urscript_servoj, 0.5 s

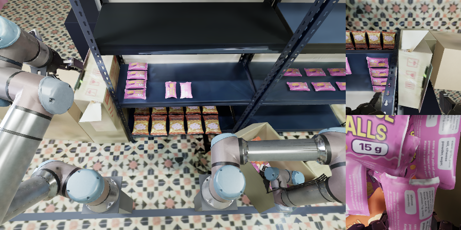R joints -6 -18 116 -170 -74 -126, 168 -661 210, 33 25 -91, -48 87 7, 63. L joints 72 -127 112 -103 -81 -16, 374 336 993, 50 1 -87, -3 100 -1, 88. Camera -147 -35 1507, 53 -3 -85, -3 -100 2
servoj([-0.1112, -0.3198, 2.0266, -2.9701, -1.2829, -2.2071]) # right
rq_move(72) # right
servoj([1.2602, -2.2157, 1.9552, -1.7996, -1.4073, -0.2846]) # left
rq_move(0) # left

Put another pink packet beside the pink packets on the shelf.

servoj([-0.1050, -0.3672, 2.0427, -2.9400, -1.2807, -2.2009]) # right
